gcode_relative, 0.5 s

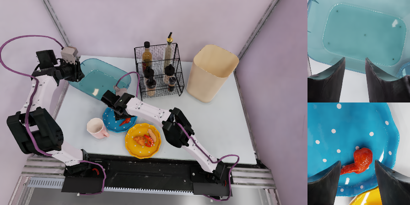R 283 147 46, 44 12 -89, 27 -96 0, 53. L 431 386 206, 78 -20 -59, -24 -97 1, 30. Camera -114 -8 864, 51 0 -86, 4 -100 2

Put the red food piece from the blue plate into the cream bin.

T1 G91 G1 X1.7 Y0.3 Z-8.6 A0.0 B0.0 C0.0 S53.9
T2 G91 G1 X0.0 Y0.0 Z0.0 A0.0 B0.0 C0.0 S29.4
